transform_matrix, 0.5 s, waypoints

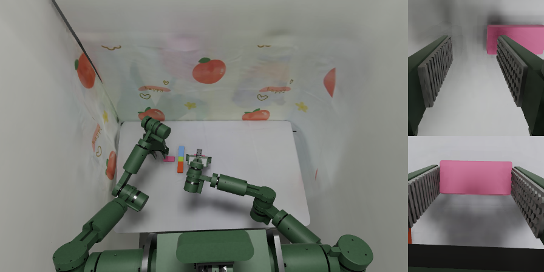R 499 35 50, 43 -2 -90, -14 -99 -4, 61. L 514 248 46, -7 0 -100, -4 -100 0, 40. Camera 41 21 1271, 43 -1 -90, -3 -100 0
right matrix: 0.893 -0.137 0.428 0.499 -0.143 -0.990 -0.019 0.035 0.426 -0.044 -0.903 0.050; gripper: 0.061
left matrix: 0.997 -0.045 -0.070 0.514 -0.045 -0.999 -0.001 0.248 -0.070 0.004 -0.998 0.046; gripper: 0.040

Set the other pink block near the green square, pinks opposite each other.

right matrix: 0.903 -0.074 0.424 0.498 -0.072 -0.997 -0.021 0.035 0.424 -0.012 -0.906 0.035; gripper: 0.058
left matrix: 0.996 -0.045 -0.071 0.514 -0.046 -0.999 -0.001 0.248 -0.070 0.004 -0.998 0.046; gripper: 0.043
